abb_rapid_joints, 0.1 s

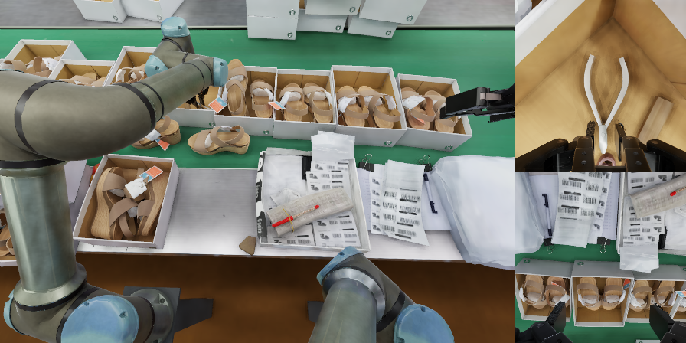R joints 44 -126 110 -95 -71 -40, 373 -376 406, 46 0 -89, 2 100 1, 87. L joints 76 -47 74 -118 -90 -57, 747 259 25, 0 0 -100, -69 72 0, 23. Camera 68 -3 757, 46 2 -89, 3 -100 -1
T_ROB_R: MoveAbsJ [44.3,-126.5,110.4,-94.8,-71.0,-40.0], vmax, fine, tool0;
T_ROB_R: g_MoveTo 87.2;
T_ROB_L: MoveAbsJ [75.7,-47.4,74.2,-117.7,-90.1,-57.4], vmax, fine, tool0;
T_ROB_L: g_MoveTo 23.1;

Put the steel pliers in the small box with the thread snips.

T_ROB_R: g_MoveTo 87.3;
T_ROB_L: MoveAbsJ [75.6,-46.9,74.8,-118.8,-90.1,-57.5], vmax, fine, tool0;
T_ROB_L: g_MoveTo 0.2;
